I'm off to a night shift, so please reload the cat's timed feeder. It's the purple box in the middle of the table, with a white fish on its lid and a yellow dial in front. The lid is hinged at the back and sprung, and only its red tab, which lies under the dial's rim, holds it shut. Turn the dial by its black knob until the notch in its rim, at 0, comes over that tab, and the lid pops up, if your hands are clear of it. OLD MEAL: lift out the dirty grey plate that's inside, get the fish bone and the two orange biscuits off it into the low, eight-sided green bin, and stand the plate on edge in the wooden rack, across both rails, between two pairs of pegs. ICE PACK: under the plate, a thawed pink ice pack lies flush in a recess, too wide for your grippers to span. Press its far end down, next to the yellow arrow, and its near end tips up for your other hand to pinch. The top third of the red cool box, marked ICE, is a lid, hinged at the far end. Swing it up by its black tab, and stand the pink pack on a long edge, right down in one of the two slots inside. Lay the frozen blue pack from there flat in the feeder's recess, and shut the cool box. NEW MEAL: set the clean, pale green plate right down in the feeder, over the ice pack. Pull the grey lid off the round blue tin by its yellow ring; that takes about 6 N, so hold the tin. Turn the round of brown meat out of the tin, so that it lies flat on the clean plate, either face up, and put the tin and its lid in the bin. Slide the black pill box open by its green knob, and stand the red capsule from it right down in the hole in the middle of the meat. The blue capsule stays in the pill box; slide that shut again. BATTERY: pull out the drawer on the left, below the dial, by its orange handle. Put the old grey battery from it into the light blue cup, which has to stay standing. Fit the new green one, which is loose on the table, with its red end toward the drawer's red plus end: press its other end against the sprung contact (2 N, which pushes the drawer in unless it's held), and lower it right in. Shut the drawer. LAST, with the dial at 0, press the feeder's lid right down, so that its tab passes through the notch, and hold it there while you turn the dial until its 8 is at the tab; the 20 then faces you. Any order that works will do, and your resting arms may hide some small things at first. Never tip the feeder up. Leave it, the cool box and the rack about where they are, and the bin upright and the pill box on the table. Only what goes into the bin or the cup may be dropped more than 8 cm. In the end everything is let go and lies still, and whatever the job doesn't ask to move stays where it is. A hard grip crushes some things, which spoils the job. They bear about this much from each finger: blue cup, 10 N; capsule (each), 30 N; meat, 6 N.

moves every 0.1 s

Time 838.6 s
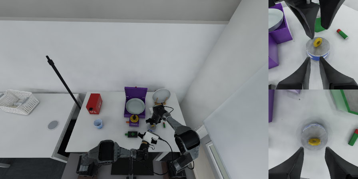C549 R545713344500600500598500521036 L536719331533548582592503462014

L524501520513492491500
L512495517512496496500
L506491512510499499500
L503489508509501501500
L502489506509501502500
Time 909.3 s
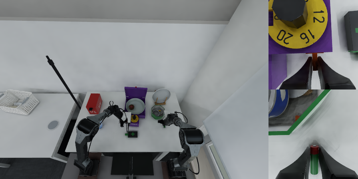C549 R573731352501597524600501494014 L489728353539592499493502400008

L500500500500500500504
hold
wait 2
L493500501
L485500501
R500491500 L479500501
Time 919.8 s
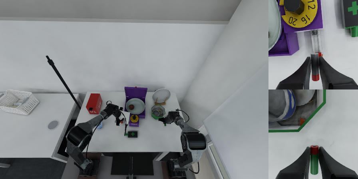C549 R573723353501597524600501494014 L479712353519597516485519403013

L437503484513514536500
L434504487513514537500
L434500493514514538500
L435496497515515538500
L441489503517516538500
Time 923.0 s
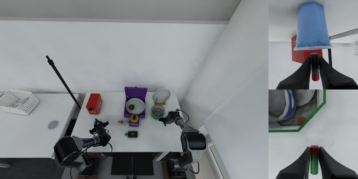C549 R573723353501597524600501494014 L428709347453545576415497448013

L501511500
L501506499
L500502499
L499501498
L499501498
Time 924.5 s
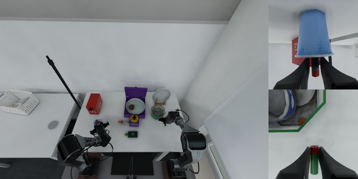C549 R573723353501597524600501494014 L428712346453546575415499448018

L500500500500500500507
hold
hold
hold
L501487497
L503474494500499500500
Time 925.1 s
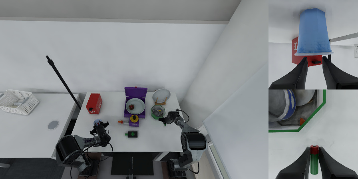C549 R573723353501597524600501494014 L428711346453547575415500447025

L502471494503491491500
L499474494505483483500
L498483495507477474500
L498489497509474471500
L500493498510472468500
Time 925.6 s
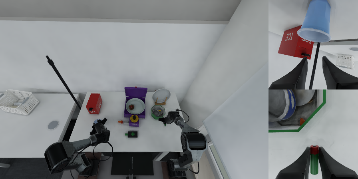C549 R573723353501597524600501494014 L427703343448555565436525427025

L503493499511472467500
L507492500511472467500
L509492502512472467500
R484497493496492501500 L513490503512473466500
R469495486491484502500 L516489504512473465500
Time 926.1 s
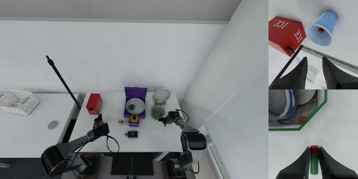C549 R571722352500598522600500497014 L428700341449570550490553416025

R448486487490473503500 L519486506512474465500
R433479492492465505500 L522484507513474464500
R426474496496461507500 L525481510513474464500
R424474496497460508500 L527479512514474463500
R425475492498461508500 L530477515514475463500
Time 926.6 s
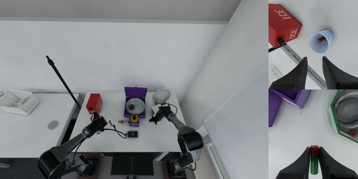C549 R545713352485598513589507545014 L434695340464584540549553431025

R425475489499461509500 L532475517514475462500
R426473484500463510500 L532479519513473463500
R427470480501464512500 L530484521511470465500
R425471483504468514500 L525492523509467468500
R424472487506471516500 L522499525506465470500
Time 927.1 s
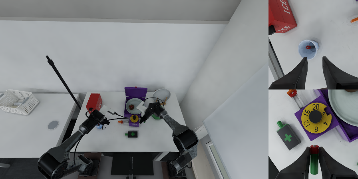C549 R516701349468594507555513582014 L440691341482593533590529469025

R421477495510475518500 L519506525504464473500
R419480502513477519500 L518508525503463474500
R420490512518478517500 L518511524501462475500
R423497519522478514500 L518514523500461476500
R443516516517482507500 L518516522498461477500
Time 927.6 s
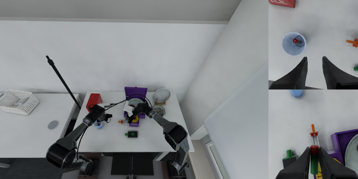C549 R489700352451586511525502597014 L443698343490598519598507517025

R462530510512485501500 L518516521497461478500
R478530504507489499500 L522515521496460478500
R485522501505492499500 L525514521496460478500
R489506500504495501500 L530513521495460477500
R491495499503498503500 L534511521494460476500
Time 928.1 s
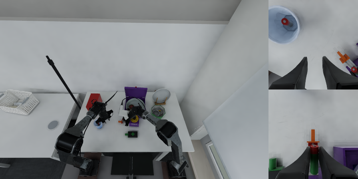C549 R481715354453588511509492599014 L449708345507600499570495571025

R493490499502499504500 L539508522493461476500
R493489499501500504500 L543506524492461475500
R493489498501500504500 L545505524491462476500
R493489498501500504500 L545504524489462476500
R494490498501500503500 L539502522491468480500
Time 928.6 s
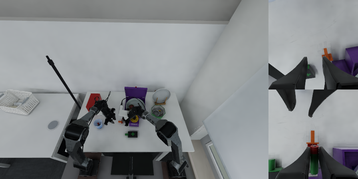C549 R480714355452587511508491599014 L463715348533593487527504596025

R495491498 L534500522494473483500
R497492499 L524495520500482488500
R498495500 L517492519504488492500
R499497501 L512489518506491494500
L511489517506493494500
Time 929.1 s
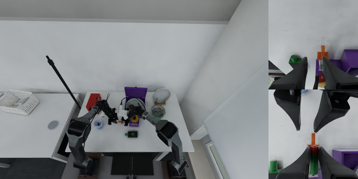C549 R479712354451586512508491599014 L467717349541590485513511599025

L511489516507493494500
L511489516507494494500
L509490513506495495500
L506492509504497497500
L503494505503498498500
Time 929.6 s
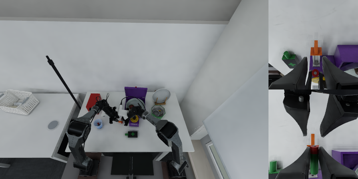C549 R479712354450586512508491599014 L470715352545589491509506599025

L501496503
L500498501
hold
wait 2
L502511499
L503521498
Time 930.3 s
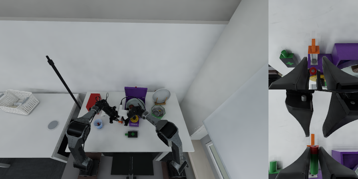C549 R479712354450586512508491599014 L470715353546588493507504600025

L504528498
L505533498
L505530497
L505526497
L503518497
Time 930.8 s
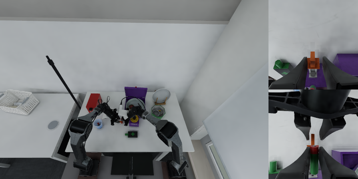C549 R479712354450586512508491599014 L471725354547588494505504600025

L502511497
L502507496
L502506495
L502506495
L501505495
